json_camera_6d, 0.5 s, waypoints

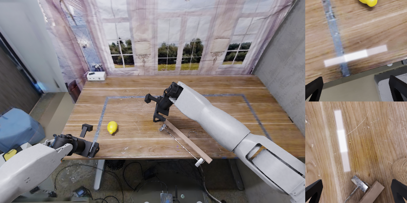R 21 69 835, -42 55 72, 19 -72 66, 89. L -317 232 759, 12 33 94, 96 21 -19, 89. Base. Camera 814, 0 -68 -73
{"right": {"position": [0.021, 0.069, 0.835], "rotation": [-0.889, -0.414, -0.194, 0.192, -0.722, 0.664], "gripper": 0.089}, "left": {"position": [-0.317, 0.232, 0.759], "rotation": [0.256, -0.923, 0.288, 0.959, 0.206, -0.192], "gripper": 0.089}, "base": [0.000, 0.000, 0.000]}

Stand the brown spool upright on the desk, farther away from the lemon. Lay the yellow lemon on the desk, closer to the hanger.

{"right": {"position": [0.021, 0.069, 0.835], "rotation": [-0.889, -0.415, -0.193, 0.193, -0.722, 0.664], "gripper": 0.089}, "left": {"position": [-0.317, 0.232, 0.759], "rotation": [0.256, -0.922, 0.289, 0.959, 0.206, -0.193], "gripper": 0.089}, "base": [0.023, -0.010, 0.000]}
